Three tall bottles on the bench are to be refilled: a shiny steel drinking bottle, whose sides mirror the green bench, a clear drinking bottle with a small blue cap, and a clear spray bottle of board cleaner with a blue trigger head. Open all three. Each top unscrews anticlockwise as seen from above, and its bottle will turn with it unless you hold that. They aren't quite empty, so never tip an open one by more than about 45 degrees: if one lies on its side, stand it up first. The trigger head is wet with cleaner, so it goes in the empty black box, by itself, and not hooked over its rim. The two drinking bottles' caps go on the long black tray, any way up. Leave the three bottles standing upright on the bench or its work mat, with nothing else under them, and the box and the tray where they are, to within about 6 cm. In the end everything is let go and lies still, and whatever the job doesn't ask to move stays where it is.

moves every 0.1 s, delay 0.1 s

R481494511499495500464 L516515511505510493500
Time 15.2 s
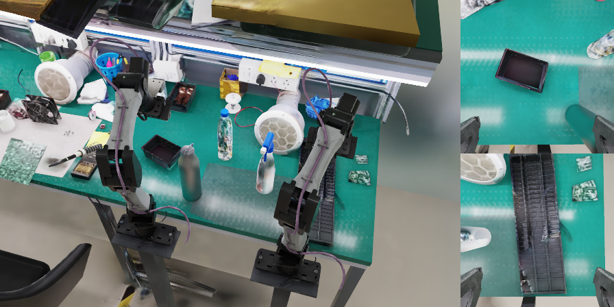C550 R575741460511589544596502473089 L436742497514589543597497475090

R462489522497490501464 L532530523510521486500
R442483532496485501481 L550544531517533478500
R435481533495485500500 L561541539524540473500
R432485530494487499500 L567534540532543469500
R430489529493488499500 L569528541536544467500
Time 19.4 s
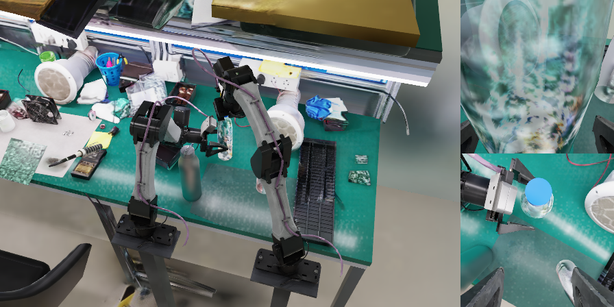C550 R499745498492594534596497529054 L496790515598519503504498400090

hold
hold
hold
L500500500500500500460
L500500500500500500460
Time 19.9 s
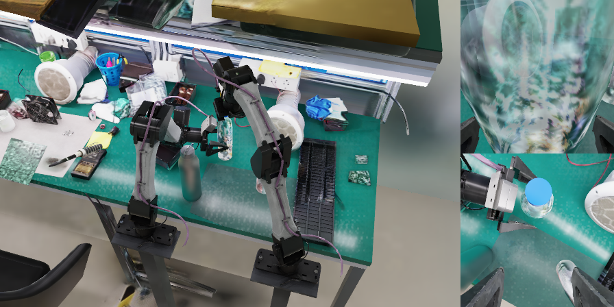C550 R499745498492594534596497529054 L496790516598519504504499400071

L500500499500500500460
L500500499500500500460
L500500499500500500460
L500500500500500500460
L500487500
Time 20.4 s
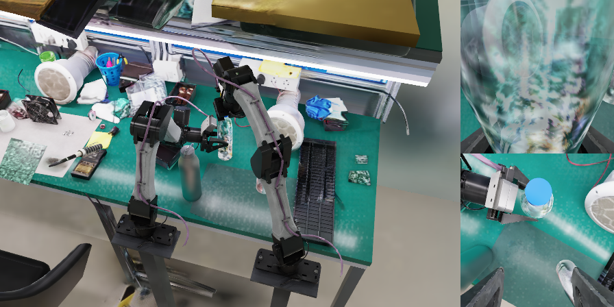C550 R499745498492594534596497529054 L496790516598519504504499400055

L500474499
L501474498508499502490
L502474496517498503490
L503476495527499503490
L504479492532500503490
L506481492533501502490
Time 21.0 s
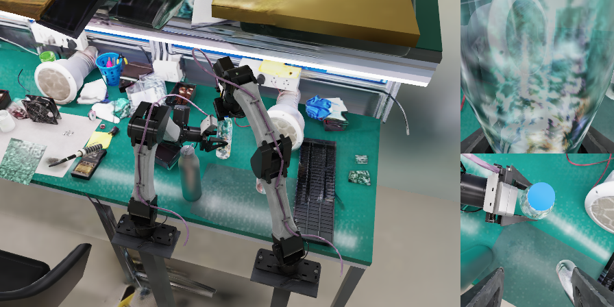C550 R499745498492594534596497529054 L495790515596526510509507401055

L506481495533501501490
L504481500527501500490
L503481503522500500490
L502481506517500500490
L502481505515500499490
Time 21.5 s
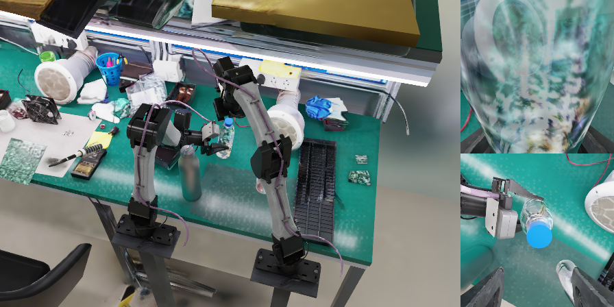C550 R499745498492594534596497529054 L496790513596526513507523403055

L502481505514500499490
L502481505514499499490
L501481503511500498490
L502482500508501497490
L502487498504502497490
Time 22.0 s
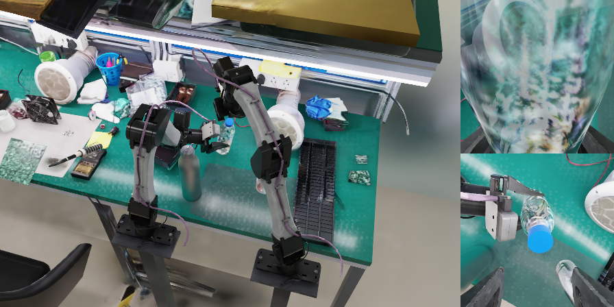C550 R499745498492594534596497529054 L496787515595525518509534406055

L502495496501502498490
L501500495498502499490
L501501495498502499490
L501500497498502499490
L501500497
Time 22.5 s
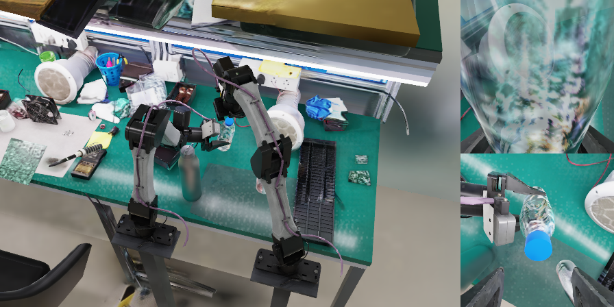C550 R499745498492594534596497529054 L496785515595524518508536407055

L501500498
hold
hold
hold
hold
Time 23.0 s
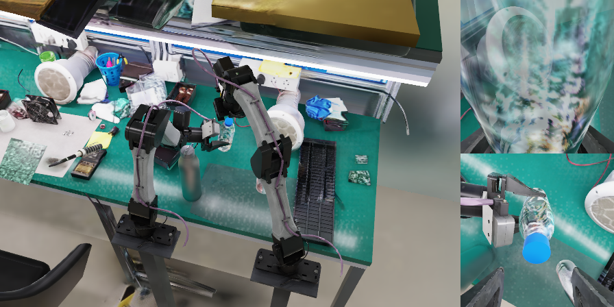C550 R499745498492594534596497529054 L497785514596523516507536407055

hold
R499512504
R497524509500501500500
R497528510
R497520513
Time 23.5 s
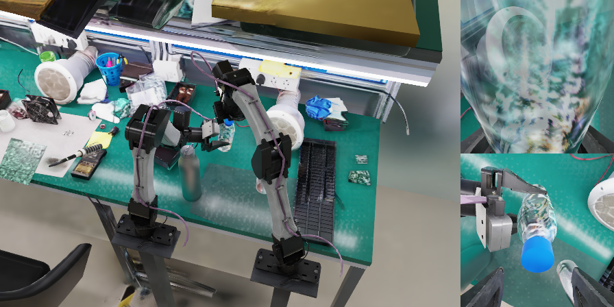C550 R498754499494595530596497529054 L497785514596523516508535407055

R498504510505501502500
R500494506505501502500
R502489502504501502500
R503490499503501501500
R504490498
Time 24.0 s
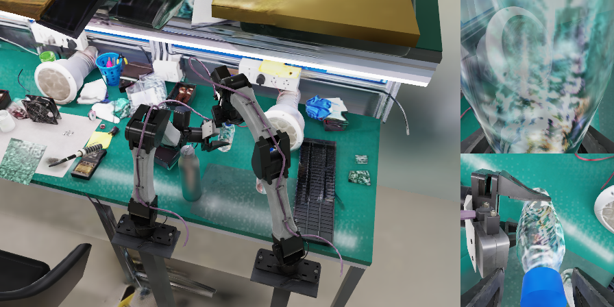C550 R497758502493594532596497529054 L497785514596523516508535407055

R504490498
R504492498
R504496498
R503501499
R502504500
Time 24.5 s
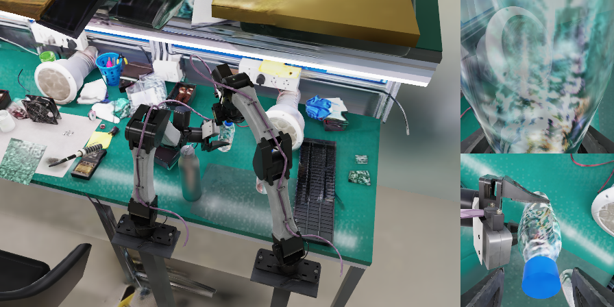C550 R497754501492593535596497529054 L497785514596523516507535407055

R501504501
R500503501
R500503501
R500502501
R500502501
R500502501
R500502500
R499502500
R499502500
R500502501
R500502501
R500502500
R499502500
R500502500
hold
R500502501499500500460
R500502500499500500460
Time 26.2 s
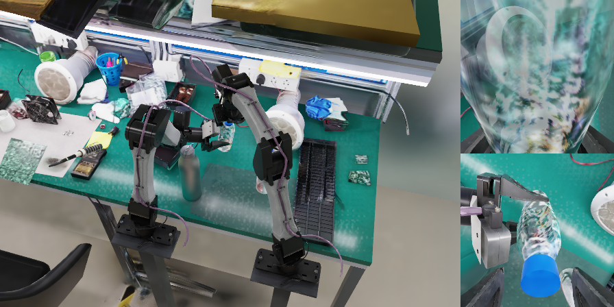C550 R497754501493594534596497528035 L497785514596523516507535407055

R499502500500500500464
R498501500499499501473
R498501500499499501473
R499501500499499501473
R498501499501476492490
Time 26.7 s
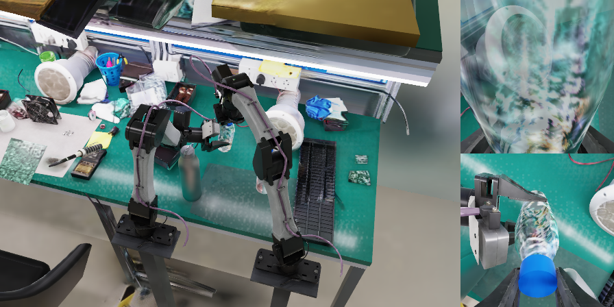C550 R498755502494594535596496528027 L497785514596523516507535407055

R498501500503452482490
R499501500505433475490
R500501500506422470490
R500500500506417468490
R499500499506415467490
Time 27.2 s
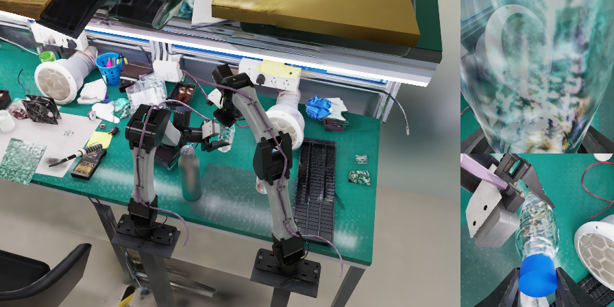C550 R498755502493594534553474581027 L497785514596523516508534406055

R500499499506414467490
R500496498506413467490
R500496497506413466490
R500496496505413466490
R500494494503436475490
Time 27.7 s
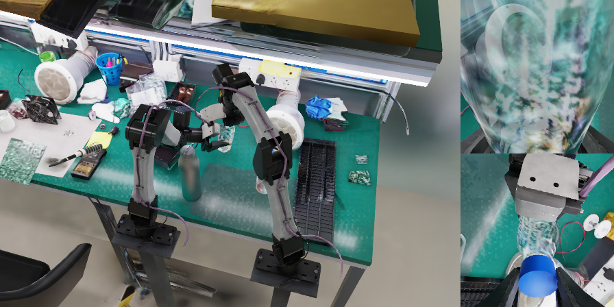C550 R498753502494593535450466580027 L497786514596524517508534406055

R500491493501459484490
R500492492500478492490
R501494493500488496490
R500497494500493497490
R500497494500496498490
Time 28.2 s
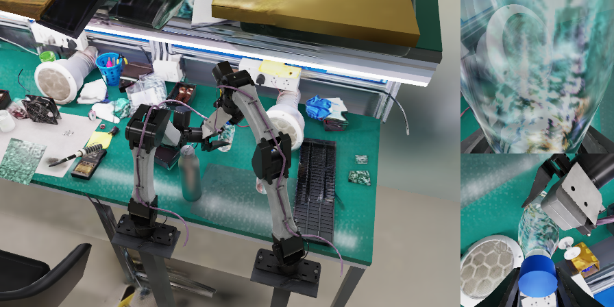C550 R497752502494594534423473558027 L497785514596523517508535407055

R500496494500497499490
R500497494
R500497494
R501496495
R501494495
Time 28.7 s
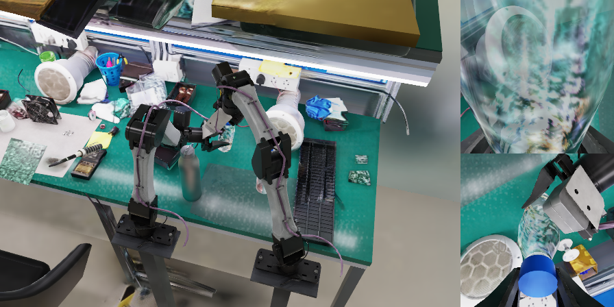C550 R497753502494594534422475557027 L497785514596523516507535407055

R501494495
R501495496
R501496497
hold
hold
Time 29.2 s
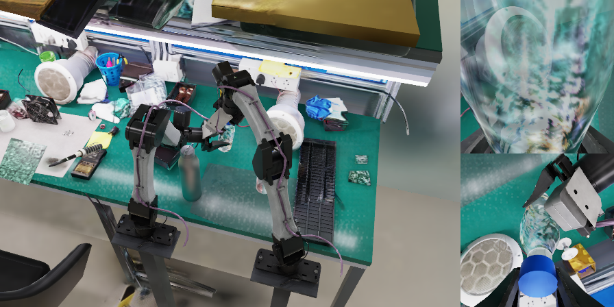C550 R498751500494594534421474556027 L497785514596523516507535407055

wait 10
R501491497
R501481493
R521470487501508504490 L499501501498500500490
R540469481500516506490 L499501501496500500490
R560472471498525509490 L499501501494501500490
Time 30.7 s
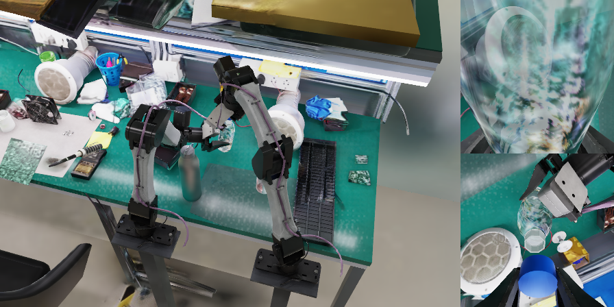C550 R501743498493593536424471559027 L497785514596523516507535407055

R573464467501531512490 L500501501493501499490
R574469460502534514490 L500501500491501498490
R570478457502535514490 L499502499490502498490
R565499457498536514490 L499503499489502498490
R562512460496538514490 L499504499488503498490
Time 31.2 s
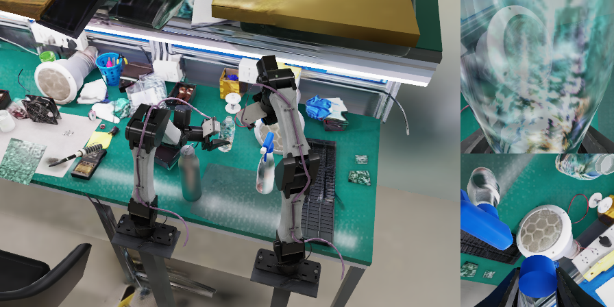C550 R533733481498593538461464585027 L497784515596523515508530405055

R557529463493538514490 L498505499488503498490
R553539465493538514490 L497507498487503498490
R546548467492538513490 L497509497487503498490
R542553469492539512490 L498509497487503498490
R536558473493539510490 L498509497488503498490
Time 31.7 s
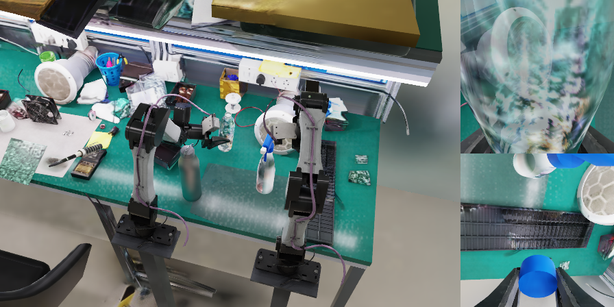C550 R557750463501598522513478597027 L497784516597523513508522403055

R534562474493539509490 L498508497488504498490
R529565474493538507490 L498508497488504498490
R527566475493538505490 L498508497488503497490
R521567472494536503490 L498508497487503497490
R519568470494535501490 L497508496487504497490
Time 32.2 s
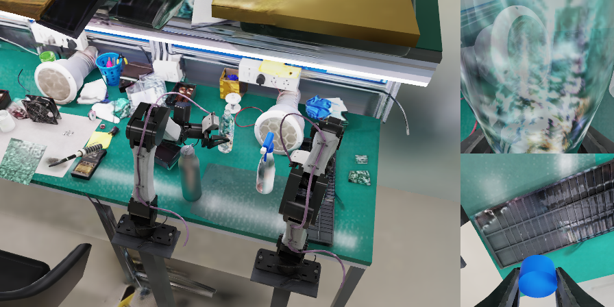C550 R568778448497600503559499581027 L497784516597522511508514401055

R515564477496528498490 L497507498487504497490
R513559486498521497490 L497507498485504497490
R511549498501513496490 L497509497486504497490
R509544504503508496490 L498511495488504498490
R508532506503505496490 L498512495490503498490
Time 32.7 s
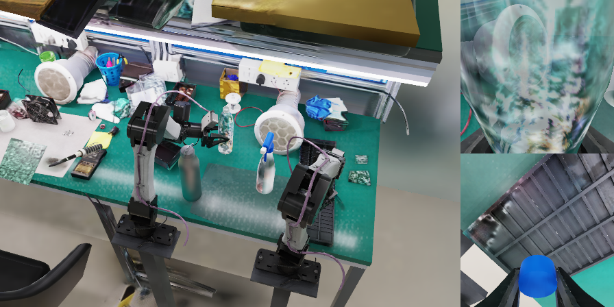C550 R570800439496600496577505564027 L496785517598521508507505400055

R508523505503503497490 L498512495492503498490
R507516504502502497490 L498513495493503498490
R505514501501502498490 L498514495495503498490
R502512498 L498514495495503499490
R502511497 L498514495495503499490
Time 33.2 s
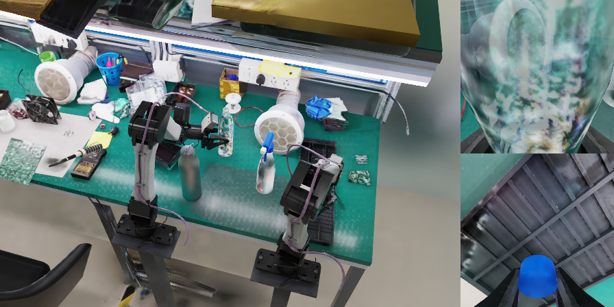C550 R572806441499600500578501563027 L496787517598521507507502400055

R501509496 L498511495496503499490
R501508496 L498510495496503498490
R500507495 L498508495496503498490
R500506495 L498507495496503498490
R500506494 L498507495496503498490
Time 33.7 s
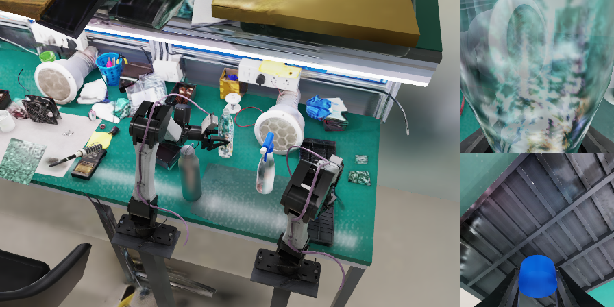C550 R572807442499600501578500563027 L496788517598521507507502400055

R500506494 L498507494496503499490
R500505495 L498507495496502499490
R500503497 L498504496497502499490
L499503497
L500502498
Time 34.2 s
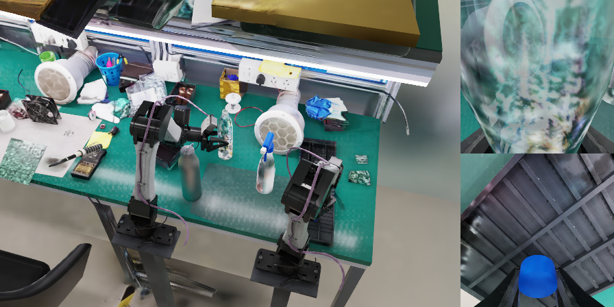C550 R572808440499600499578501562027 L496790516598519504504499400055

hold
hold
hold
R500500499500500500540 L500500500500500501535
R500500500500500500540 L500501500500500501535
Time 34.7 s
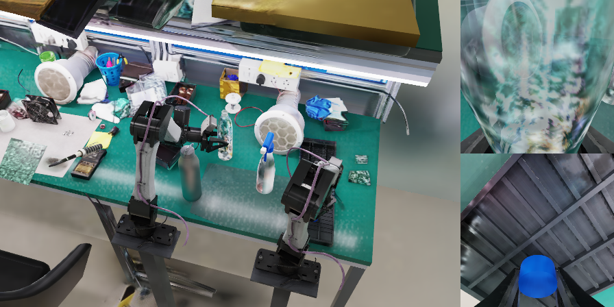C550 R572808440499600499579501562033 L496790516598519503504498400059

R500500500500500500535 L500501500500500501529
R500499500500500500505 L499503501
L499504501
L499504501499498502500
L499503501
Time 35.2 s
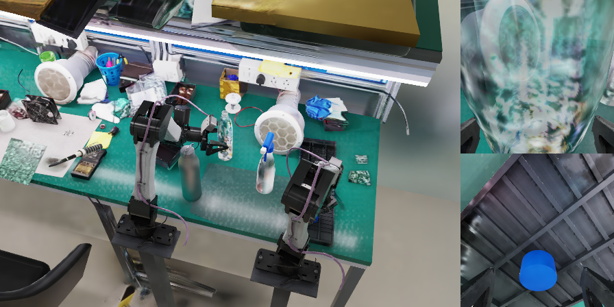C550 R572808440499600499579501562068 L496790515598518502502498400088

L500502502
R500487500 L485500501500494501500
R500474500 L470497500500491501500
R501455501 L453491495500488500500
R502440503 L446484493502487499500
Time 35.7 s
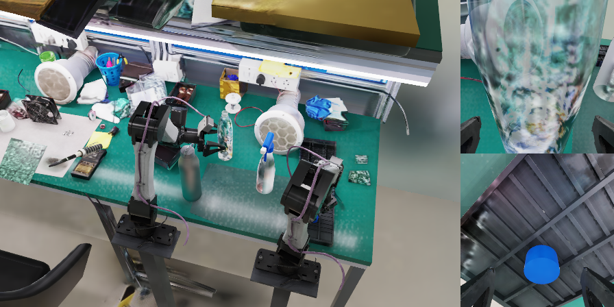C550 R572803440499600499579501562068 L488790515598520509510497401088

R499435499 L456483489502490499500
R496435493 L468486487501494499500
R478441492499508504500 L479493485499498501500
R462445494502516507500 L483498484498500503500
R444446496504524509500 L480501483497500505500
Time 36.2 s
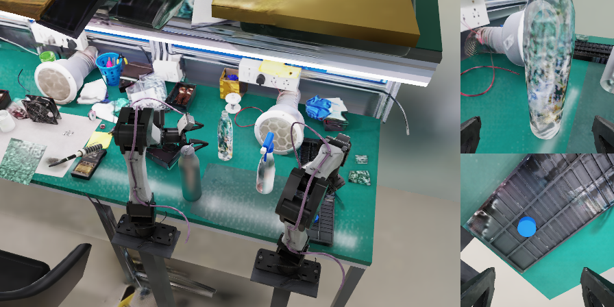C550 R571779443502600504582497557068 L474784514595521523523501403088

R434444500506530512500 L477503482497500507500
R429445503505534514500 L473502483497500508500
R428448503503536515500 L470500483497500509500
R426453505500537515500 L464501478497498512500
R425456507499538515500 L459503472496497514500
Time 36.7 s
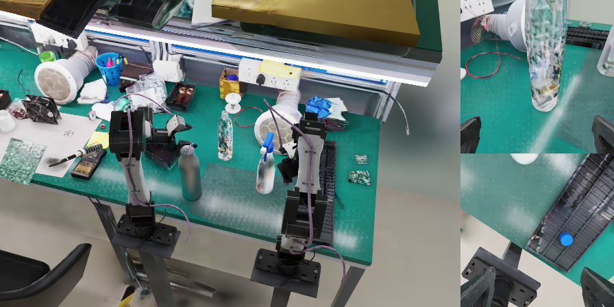C550 R545758446493599513595502531068 L462783511591531526526503404088

R424463510497539514500 L453503459495497518500
R425468513496539513500 L448503450494498522500
R425473514496538512500 L453501434491501523500
R425477516497537511500 L460500422489504522500
R424479516499537510500 L483495417487508515500
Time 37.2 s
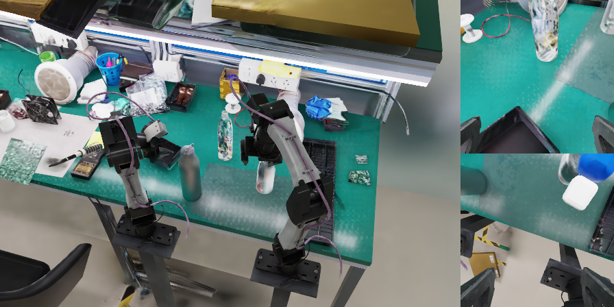C550 R513746450484598513599516497068 L439782496577555533533511406088

R424480517500537510500 L501491416486510509500
R428481517502535510500 L522490424486511501500
R434483517503534510500 L533491431486510495500
R445486514504530509500 L535492446488508491500
R453487513505526509500 L535493457489506490500
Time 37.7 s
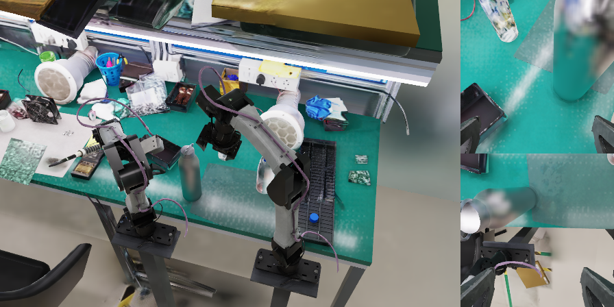C550 R483740455480596518589526463068 L442777473573564523523509403088

R472491510504519506500 L526495471490504491500
R486493509504513504500 L518496481492501492500
R495494508504508502500 L511497489492499492500
R496495507504504502500 L510497490493498492500
R496495506504502501500 L510497491493498493500
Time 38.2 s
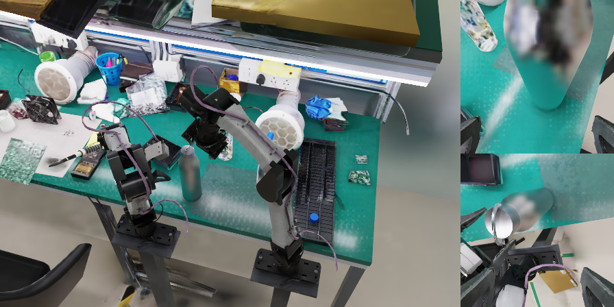C550 R477739456479595522581529450068 L446776468575563518519506402088

R496496505504501501500 L510497491493498493500
R495496505504500501500 L508497493494499494500
R496497503 L505497496496499495500
R497498502 L503498498497499497500
R498499502
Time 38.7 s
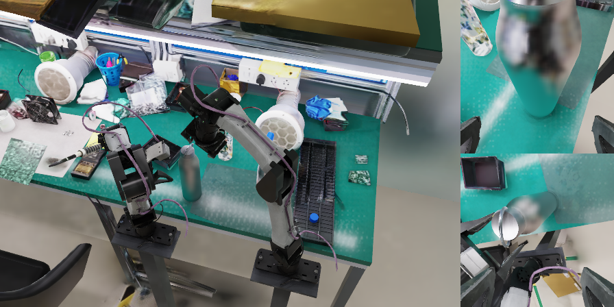C550 R476738457479594525581531450068 L449775466579559516520500402088

hold
hold
hold
hold
hold
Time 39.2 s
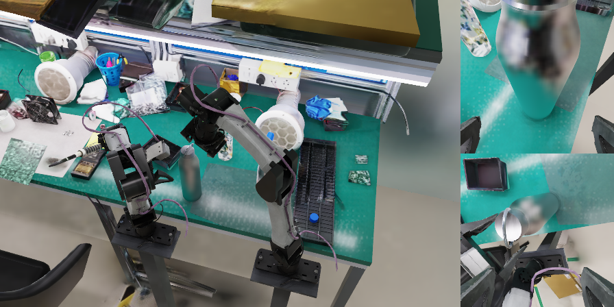C550 R476738457479594526580532450068 L449775466579559516521499402088

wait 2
L511514503503501490500
L522528505505501479500
L532534508508501470500
L535529517514499468500
L530516523520497471500
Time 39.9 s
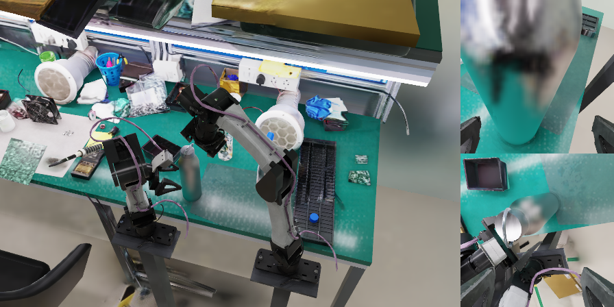C550 R476738457479594526580532450068 L459787463593536510517485403088

L525506525521496475500
L513500521517496484500
L505496518513497491500
L499494516510498495500
L499495512507498497500
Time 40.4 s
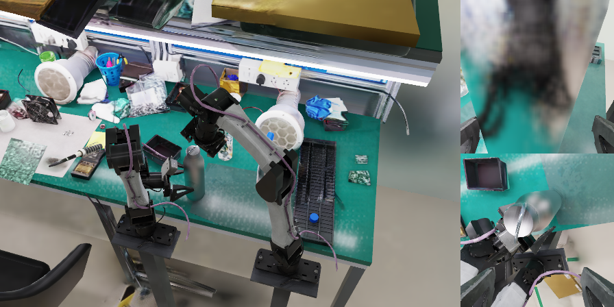C550 R476738457479594526581532450068 L466789467597515517518495402088

L499496508505499498500
L499497507506499499500
L499497504504500500500
L499498503503500500500
L499499502
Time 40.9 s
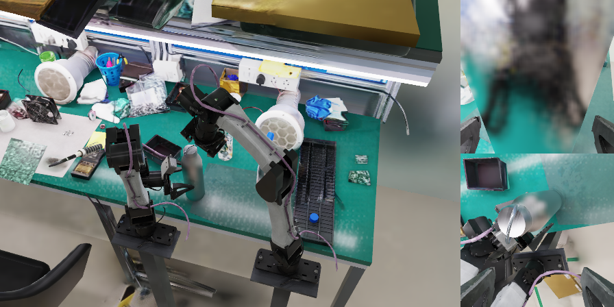C550 R476738457479594526581532450068 L465789469598512518518498402088

L499499502
hold
hold
hold
hold
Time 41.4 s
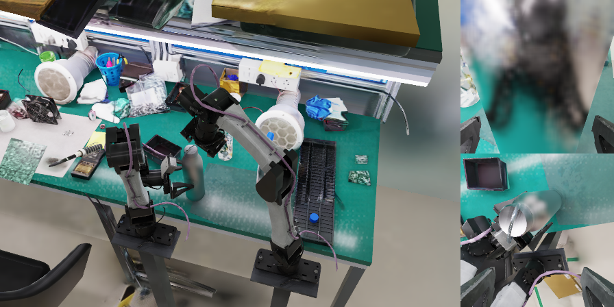C550 R476738457479594526581532450068 L465788469598512518518500402088

hold
hold
hold
L504500500500503500500
L508500500500506500500
L509500501500507500500
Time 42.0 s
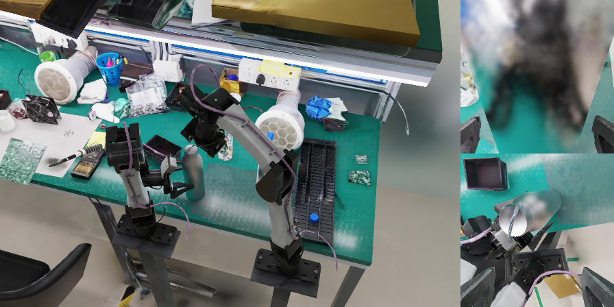C550 R476738457479594526581532450068 L466788470598512516516499401088

L509500501500507500500
L507501501500505500500
L505501500500504500500
L503500499
hold
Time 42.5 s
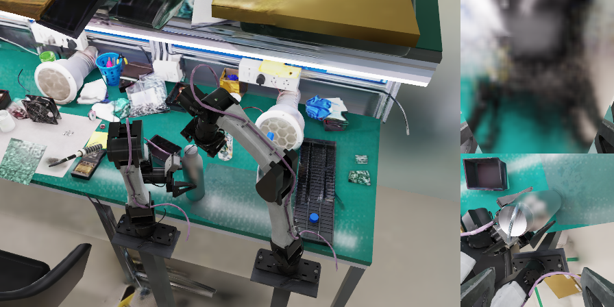C550 R476738457479594526581532450068 L469788470599512509509499400088

hold
L502500498
L502500499
hold
hold
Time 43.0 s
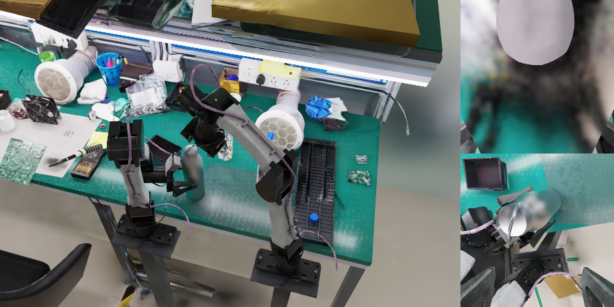C550 R476738457479594526581532450068 L469788470599512508508499400088

hold
hold
L500500498500500500460
L500500498499500500460
L500500499499500500460
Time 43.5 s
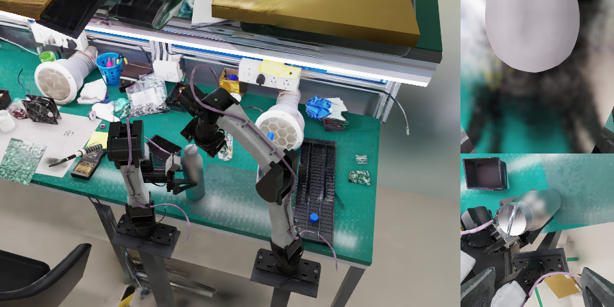C550 R476738457479594526581532450068 L469788470599512508508500400070

L500500499499500500460
L500500499499500500460
L500479499
L500458499
L499457500506500505490
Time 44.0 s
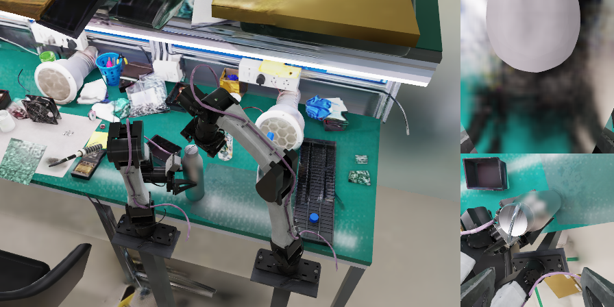C550 R476738457479594526581532450068 L469786469598516507507499400070

L499462504512501506490
L499479502513501509490
L499491502513502511490
L499499504514502510490
L499505506514502508490
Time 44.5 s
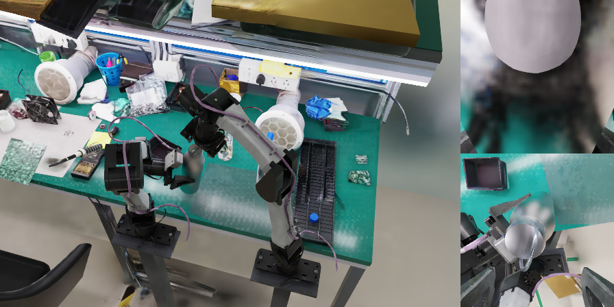C550 R476738457479594526581532450068 L468781468595531509503517402070

L499502507511501504490
L500498506508501500490
L501491507507501497490
L502488507507501496490
L502488507507501495490
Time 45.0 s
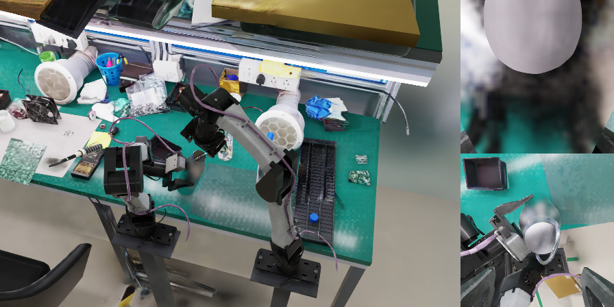C550 R476738457479594526581532450068 L467784468592538509501521402070

L503488507506500495490
L503488507506500495490
L503488506505500495490
L502489504503500495490
L502490503501500495490
